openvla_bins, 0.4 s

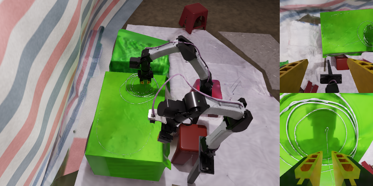R 38 -73 1514, 1 61 79, 100 0 -1, 21. L 94 157 998, -44 47 77, 15 -80 58, 94. Camera 1192, 0 -61 -80

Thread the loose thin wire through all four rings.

128 128 128 128 128 128 60 128 128 128 128 128 128 255
